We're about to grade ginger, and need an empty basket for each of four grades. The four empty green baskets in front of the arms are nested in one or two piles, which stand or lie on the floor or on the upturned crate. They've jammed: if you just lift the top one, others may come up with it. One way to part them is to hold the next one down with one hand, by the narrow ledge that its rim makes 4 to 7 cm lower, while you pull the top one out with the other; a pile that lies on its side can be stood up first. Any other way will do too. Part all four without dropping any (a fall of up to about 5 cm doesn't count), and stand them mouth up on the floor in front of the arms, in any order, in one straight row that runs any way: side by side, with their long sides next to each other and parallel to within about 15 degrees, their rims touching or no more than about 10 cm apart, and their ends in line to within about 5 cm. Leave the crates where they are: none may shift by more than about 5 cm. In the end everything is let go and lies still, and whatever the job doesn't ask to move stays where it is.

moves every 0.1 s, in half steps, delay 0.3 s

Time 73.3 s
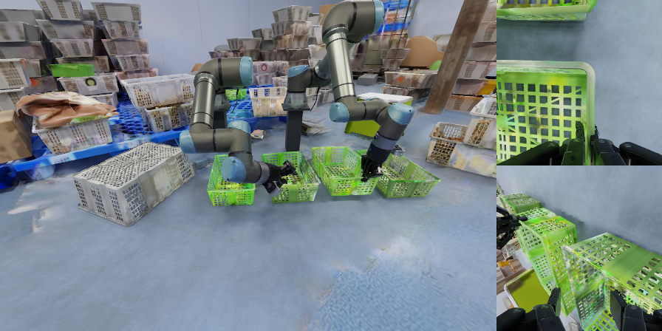C529 R537612429569546556438578511053 L617625439491598515502515401007

L502510500
L502516502498498500493
L502520500
L500518502
L500518502
L500516500
L500518500
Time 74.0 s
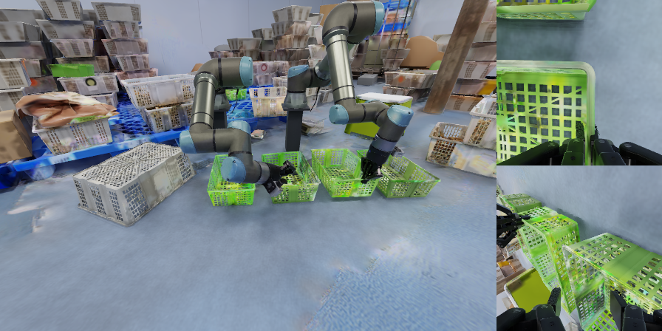C529 R537612429569546556438578511053 L617628439491599514503514401007

L500518498
L500512498500500500533
L500504498500500500533
L500500500500500500532
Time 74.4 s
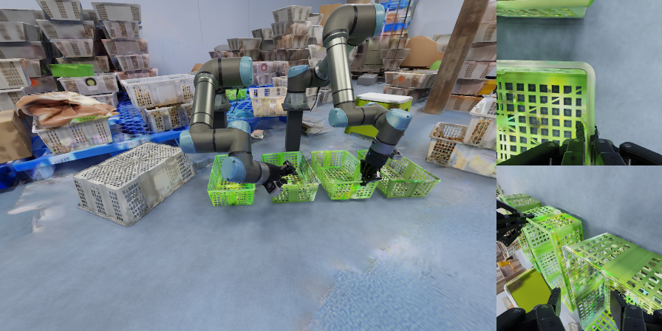C529 R537612429569546556438578511053 L617631439491599514503514401007

L500500502500500500520
L500500500500500500507
hold
hold
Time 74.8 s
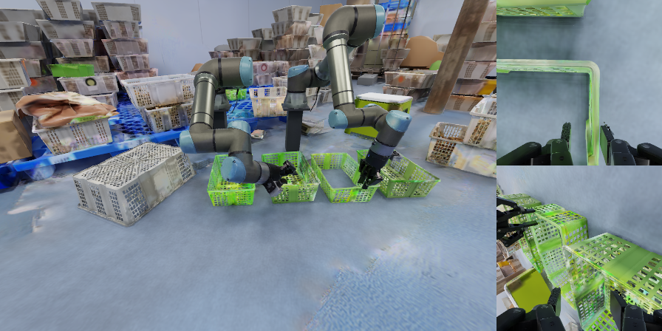C529 R537612429569546556438578511053 L617632439491599514503514401039

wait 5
L500492500
L500484498
L503476497
L503474497
L503474495
L501474494
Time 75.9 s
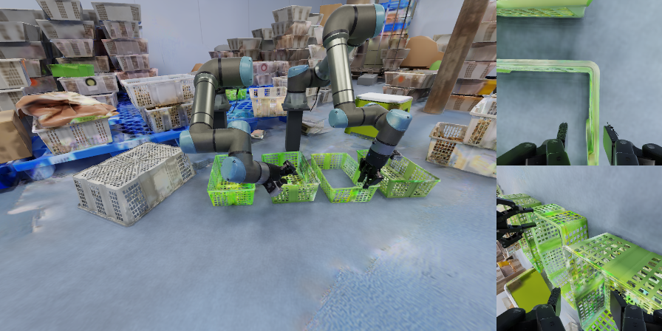C529 R537612429569546556438578511053 L617630439491599514503515401039

L503474495
L503474495
L503474495
L501474494
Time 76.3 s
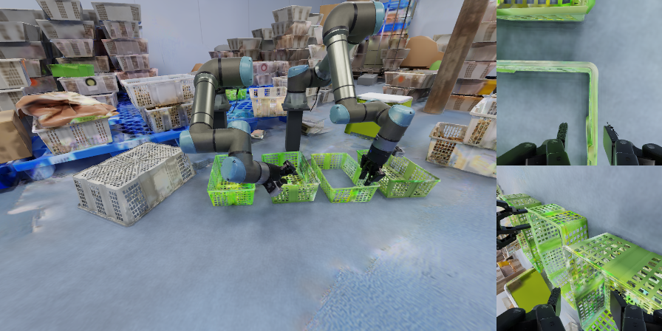C529 R537612429569546556438578511053 L618626439491599514503515401039

L501482496
L501492496
hold
hold
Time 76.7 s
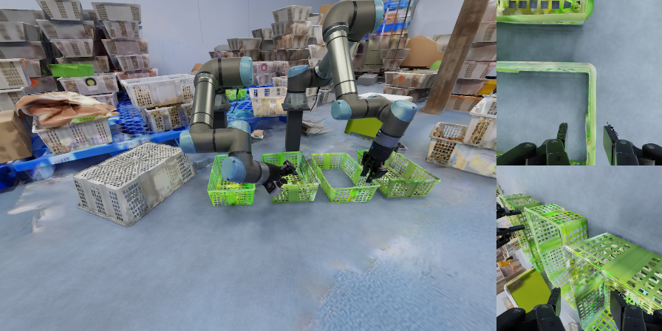C529 R537612429569546556438578511053 L618622438491599514503515401039

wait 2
L500482502
L496438509
L489378520
L483330537
L478308552
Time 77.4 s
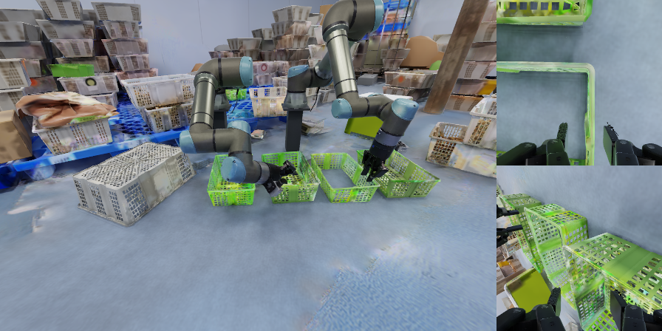C529 R537612429569546556438578511053 L618618438491599514503515401039

L476308568
L475328574
L480364569
L485416548
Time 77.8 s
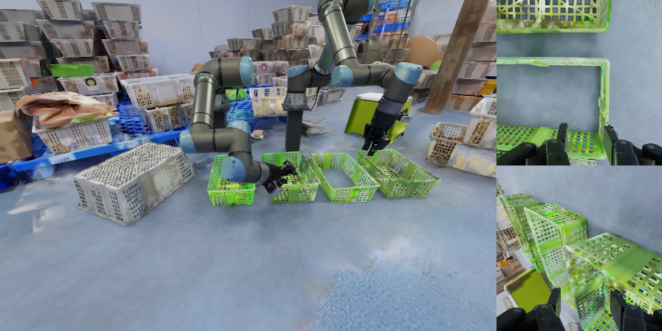C529 R537612429569546556438578511053 L615585447491599514503515401039

L493464523
L497492505
hold
hold
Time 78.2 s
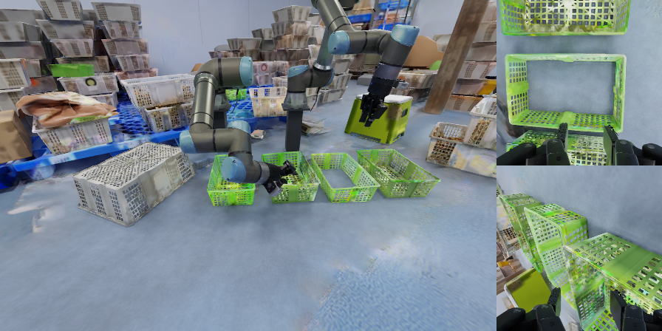C529 R537612429569546556438578511053 L612566457491599514503514401039

hold
hold
hold
hold
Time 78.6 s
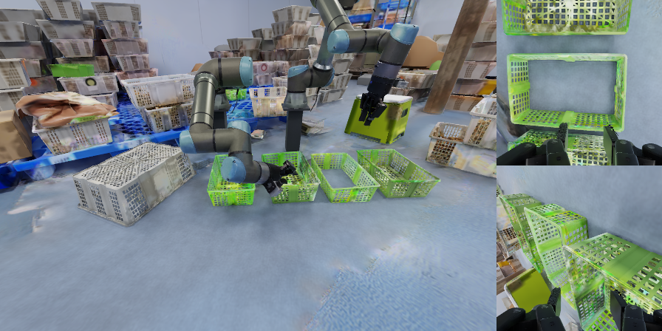C529 R537612429569546556438578511053 L612566457491599514503514401039

hold
hold
hold
hold
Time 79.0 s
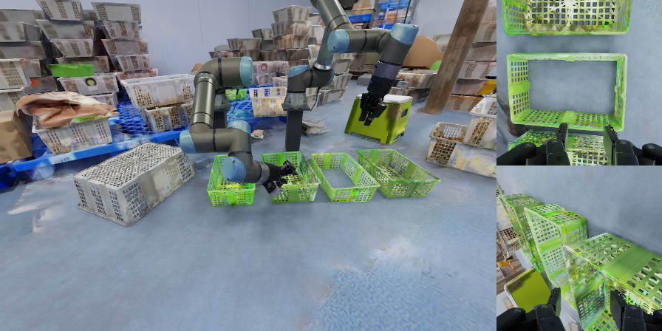C529 R537612429569546556438578511053 L612566457491599514503514401039

hold
hold
hold
hold
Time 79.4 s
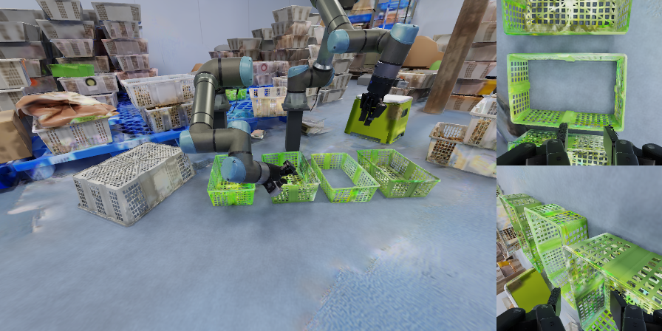C529 R537612429569546556438578511053 L612566457491599514503514401039

done
